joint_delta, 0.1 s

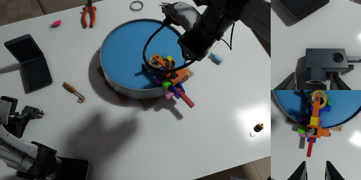R joints 39 102 107 -79 -5 -15, 285 -51 241, 16 23 -96, 82 -57 0, 24. L joints 82 87 25 -27 48 90, 147 459 21, 73 -9 -67, -14 -99 -1, 40. Camera -88 -1 737, 46 12 -88, 13 -99 -7

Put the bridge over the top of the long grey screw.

R500500500500500500501 L494504501499499495501
